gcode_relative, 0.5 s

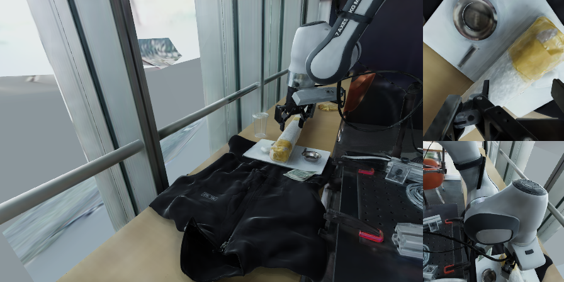R 524 -182 101, 13 -14 -98, 71 71 -1, 73. Camera 345 571 404, 54 -73 -42, -82 -56 -8

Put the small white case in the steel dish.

G91 G1 X47.0 Y2.0 Z-1.7 A3.2 B3.2 C9.0 S73.2
